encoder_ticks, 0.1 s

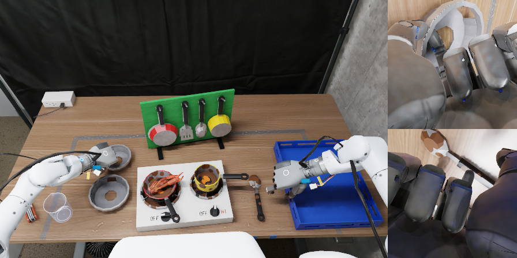R joints -33 -69 -21 -88 -98 76 -36, 417 -328 74, 19 -9 -98, -38 -92 1, 35, tips -64 -141 233, -61 -186 234, -30 -144 134, -9 -147 130, 10 -154 122. L joints 35 60 30 -88 80 -34 -1, 583 327 30, 36 36 -86, 80 -60 9, 3, tips -54 162 218, -55 174 221, -30 153 127, -9 155 124, 10 161 115. Camera -88 3 1013, 66 -3 -75, -4 -100 0
1670,1259,1807,1047,934,2913,1634,35,-64,-141,233,-61,-186,234,-30,-144,134,-9,-147,130,10,-154,122,2444,2730,2393,1051,2954,1660,2033,3,-54,162,218,-55,174,221,-30,153,127,-9,155,124,10,161,115

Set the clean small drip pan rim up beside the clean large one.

1671,1259,1806,1048,934,2913,1634,34,-64,-141,233,-61,-186,234,-30,-144,134,-9,-147,130,10,-154,122,2444,2730,2393,1051,2954,1661,2033,18,-55,160,219,-55,175,221,-30,153,127,-9,155,124,10,161,115
